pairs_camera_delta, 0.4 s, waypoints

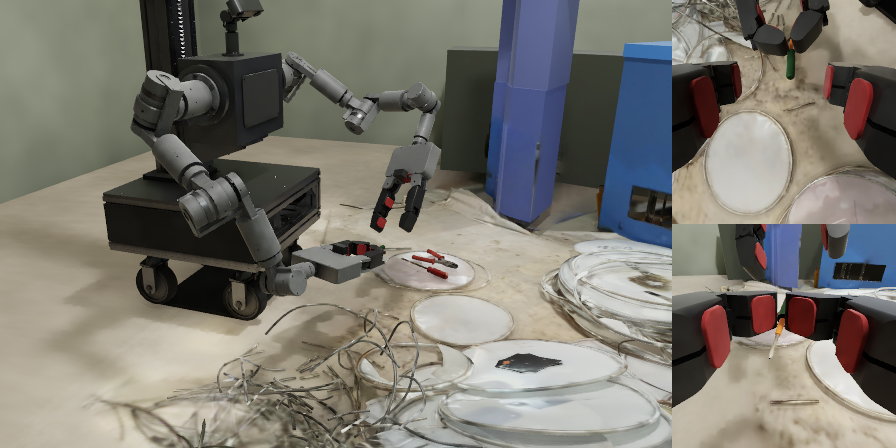R 117 79 1883, 64 -15 76, 77 23 -60, 2. L 174 7 1919, -34 90 -28, -60 3 80, 106. Camera 952, 0 -94 -34

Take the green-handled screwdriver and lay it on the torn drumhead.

R: position x=+1 y=-1 z=+0 rotation rx=-0.1 ry=+0.5 rz=+0.4 grip=-2 | L: position x=-9 y=+18 z=-2 rotation rx=+0.2 ry=+0.1 rz=-0.3 grip=-40
